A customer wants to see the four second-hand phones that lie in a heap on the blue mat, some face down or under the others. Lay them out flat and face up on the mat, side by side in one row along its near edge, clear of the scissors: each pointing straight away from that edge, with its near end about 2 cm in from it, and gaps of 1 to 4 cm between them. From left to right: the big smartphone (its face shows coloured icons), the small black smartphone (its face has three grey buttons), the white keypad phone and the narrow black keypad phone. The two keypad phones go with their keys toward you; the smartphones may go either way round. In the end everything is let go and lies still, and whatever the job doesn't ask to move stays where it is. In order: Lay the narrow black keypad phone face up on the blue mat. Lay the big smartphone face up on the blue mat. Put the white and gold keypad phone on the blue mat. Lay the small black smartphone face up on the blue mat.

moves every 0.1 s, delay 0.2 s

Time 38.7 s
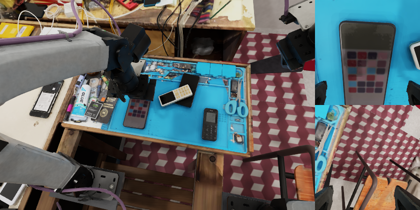C566 R575589316523595520593473524068 L469624316505600506599496487089

R477506498493484501500 L484476511501492500500
R473508498492482500500 L481469519502490499500
R478507498493486501500 L486475516503493499500
R476508497493486501500 L486476515502493499500
R474508497493486500500 L484477515501493500500
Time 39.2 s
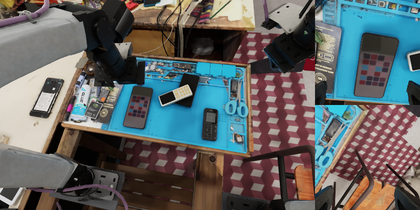C566 R568590317520596518587474542068 L464612322506599511600494499089

R468509497493483500500 L481471521502492499500
R474507497494486500500 L486479517502494499500
R475508497493487500500 L486483516501494500500
R472509496493486500500 L484485516500494500500
R467511497492484500500 L481478523502492499500
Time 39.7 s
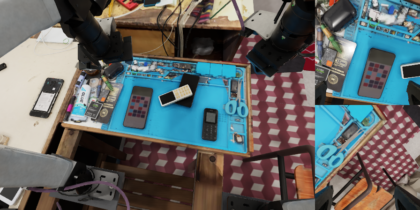C566 R559592317518597517578475557068 L458600329507598518599492509089

R472509495493487500500 L485485520501493499500
R469510496492486500500 L487489517502491499500
R464511496492484499500 L488492516503488499500
R463511495492484499500 L488493517503487498500
R459514494491482499500 L491496515503490499500
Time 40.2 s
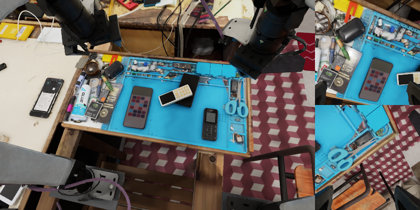C566 R549595318517597515568478570068 L452590336506597524598489518089

R460514494490482499500 L495502510501494500500
R464512495491483499500 L497507507499497501500
R461514493491482499500 L498508506
R460515491490481499500 L498508506
R464514492490483499500 L498508507
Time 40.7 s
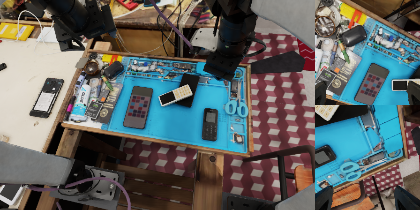C566 R534599319516598512551481584068 L450586339506596528596486526089

R462515492490482498500 L498507506
R462517491489480498500 L499503505
R468514490490483498500 L499500504
R467516490489481498500 L499499503
R467517490489479497500 L500499502
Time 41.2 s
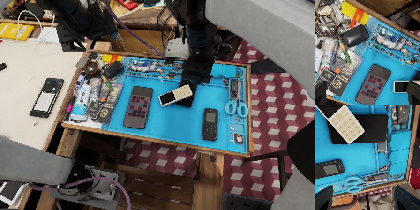C566 R519604320515598509531486594068 L450589339505597526595488527089

R474514490490483498500
R475516488489482497500
R479515487489482497500
R481514489489483497500
R483516487489482497500
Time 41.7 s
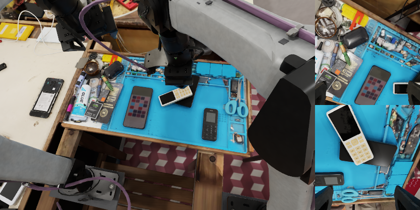C566 R507608321515599507510492599068 L449589340505596527595488527089

R487515486489483497500
R489514486489484497500
R491512487490486497500
R494510487491489497500
R496511486491488497500
